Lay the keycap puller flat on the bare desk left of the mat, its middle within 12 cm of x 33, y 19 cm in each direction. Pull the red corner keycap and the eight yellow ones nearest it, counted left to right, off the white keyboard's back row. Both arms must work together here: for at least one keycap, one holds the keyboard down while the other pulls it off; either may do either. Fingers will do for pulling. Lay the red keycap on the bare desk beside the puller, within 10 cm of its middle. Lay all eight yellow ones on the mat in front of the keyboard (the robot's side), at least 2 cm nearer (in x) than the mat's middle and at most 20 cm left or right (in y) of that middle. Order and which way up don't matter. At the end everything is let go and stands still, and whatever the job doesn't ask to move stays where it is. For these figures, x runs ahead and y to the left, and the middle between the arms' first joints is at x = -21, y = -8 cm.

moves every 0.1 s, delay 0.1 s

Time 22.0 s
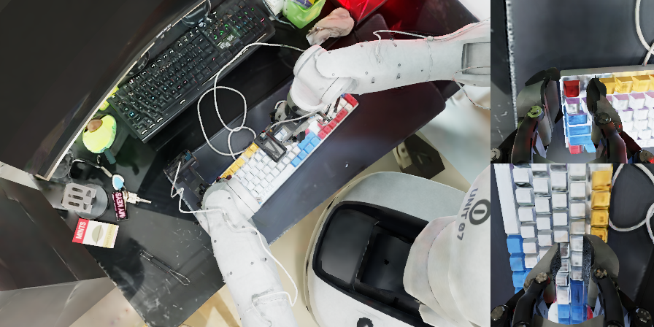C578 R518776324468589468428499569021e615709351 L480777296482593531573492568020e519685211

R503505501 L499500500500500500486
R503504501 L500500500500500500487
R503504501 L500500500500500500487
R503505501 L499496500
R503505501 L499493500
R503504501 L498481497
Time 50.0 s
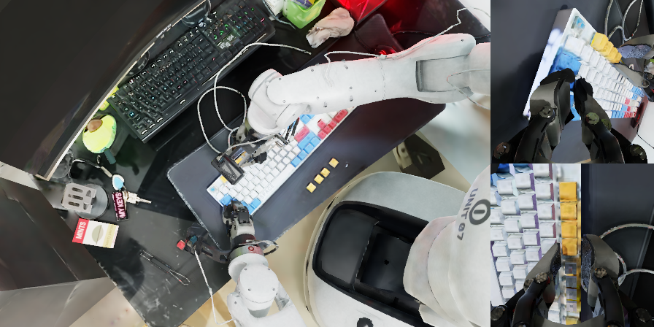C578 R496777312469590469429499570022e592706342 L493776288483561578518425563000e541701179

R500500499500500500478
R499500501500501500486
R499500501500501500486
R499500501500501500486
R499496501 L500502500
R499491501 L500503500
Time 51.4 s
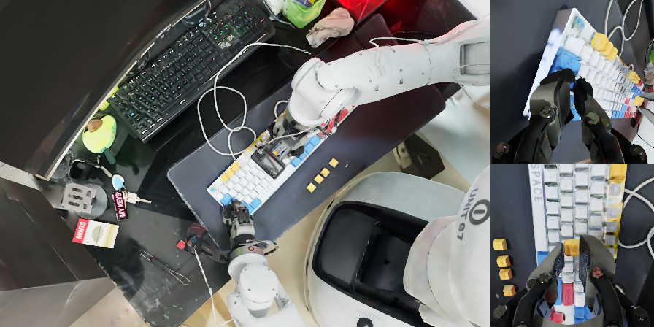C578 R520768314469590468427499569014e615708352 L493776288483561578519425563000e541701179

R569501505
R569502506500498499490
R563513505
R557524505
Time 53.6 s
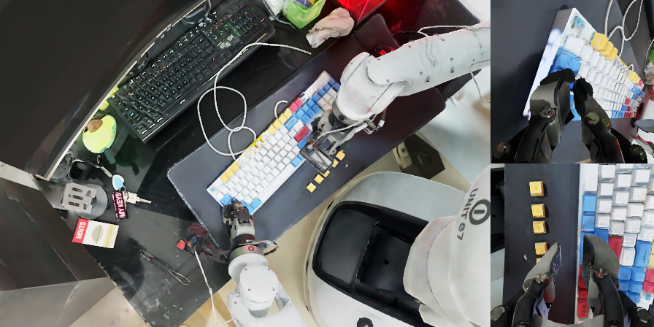C578 R538770317471590468426500567022e631704358 L493776288483561578519425563000e541701179

R435498496500502501500
R435499498
R438499498500501501500
R442499498
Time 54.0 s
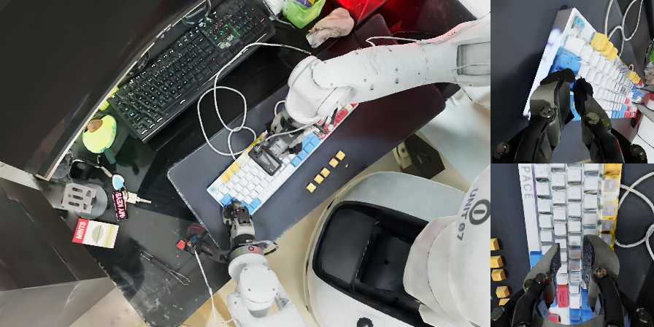C578 R513770316470590469428500569022e608708350 L493776288483561578519425563000e541701179

R455506489
R466513480
R482516481
R490513488
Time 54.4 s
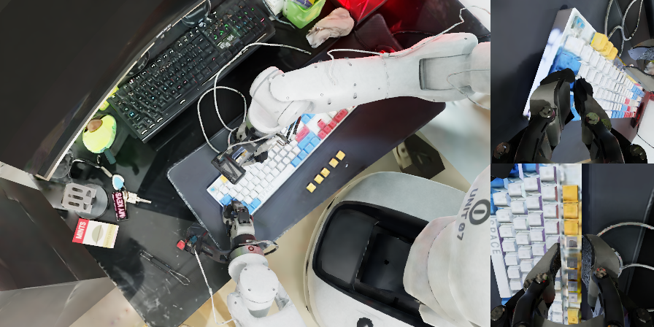C578 R496774311468590469428499570022e592706342 L493776288483561578518425563000e541701179

R494510496
R495506497
R498503498
R500500498
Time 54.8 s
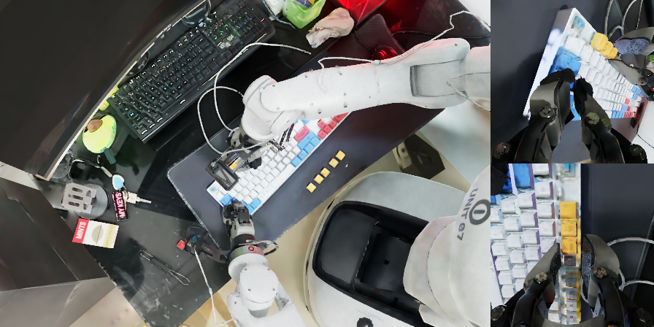C578 R493777309469590469429499570022e589705339 L493776288483561578518425563000e541701179

hold
hold
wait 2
R500500499500500500478
R500500499500500500478
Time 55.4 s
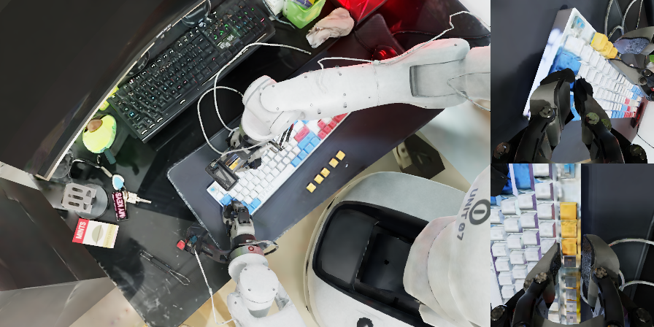C578 R494777309469590469428499570018e589705339 L493776288483561578518425563000e541701179

R499500501500501500487
R499500501500501500486
R499500501500501500487
R499496501 L500502500
R499492501 L500503500
R498483502 L500503500
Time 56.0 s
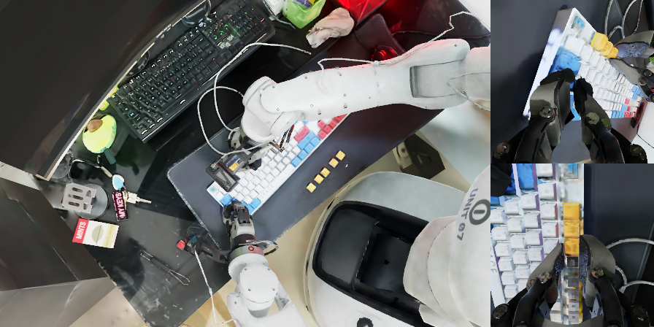C578 R494777309469590469428499570014e589705339 L493776288483561578519424563000e541701179

R497476504 L500503499
R521480507500499501490 L500502499
R545486509 L500500499
R567499512
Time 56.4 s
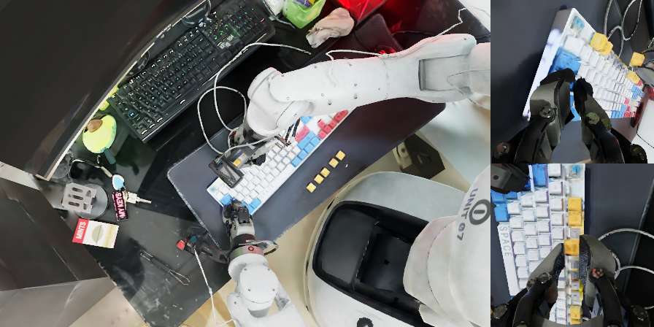C578 R499768310469590469428499569014e595706343 L493776288483561578519424563000e541702179

R572501512499498499490
R575502514
R574502515501498500490
R575503514
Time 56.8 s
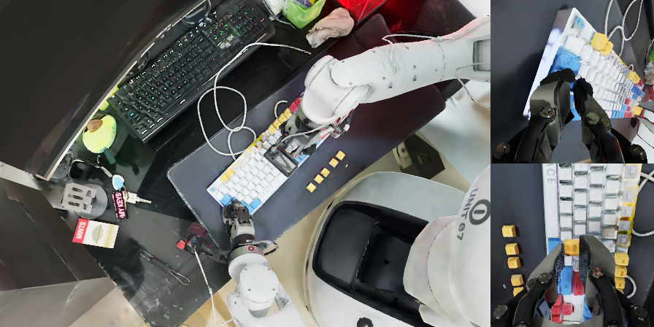C578 R530768316469590468426499568014e624706355 L493776288483561578518425563000e541701179

R575503514500498499490
R571511514
R567520513
R544531507
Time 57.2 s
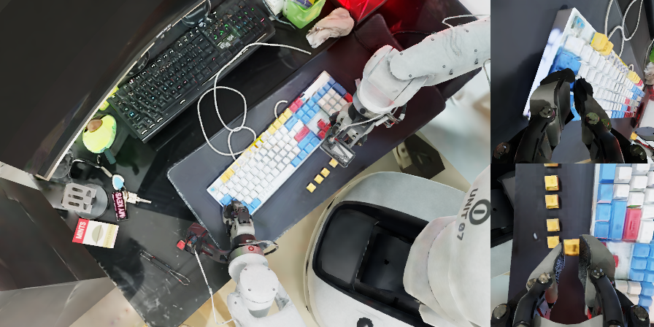C578 R554771321469589467425499567014e644697363 L493776288483561578518425563000e541701179

R520538503
R505527500
R503514499
R500504500
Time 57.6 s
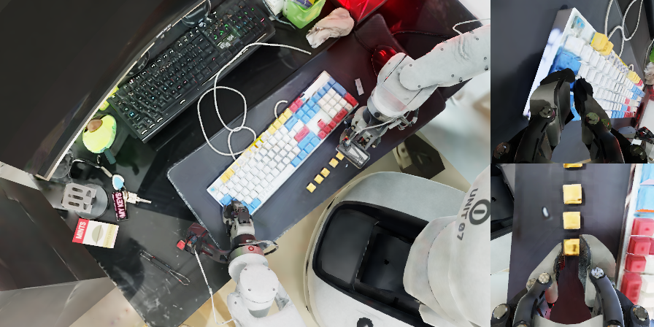C578 R563782322470590467425499566014e650694363 L493776288483561578518425563000e541701179

hold
hold
hold
R500501500500500500514
R500500500500500500508
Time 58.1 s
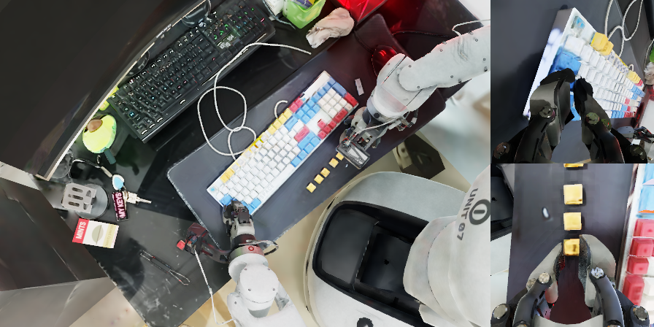C578 R563782322470590467425500566015e650695363 L493776288483561578518425563000e541701179

R499485500500500500505
R498470500
R477464498
R460467495
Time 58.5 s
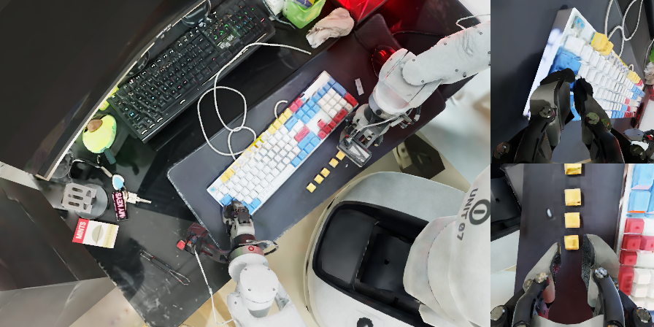C578 R562776322472590467425501566022e648694364 L493776288483561578518425563000e541701179

R438478490500501502500
R430492489
R427498487499502502500
R427498489499503502500
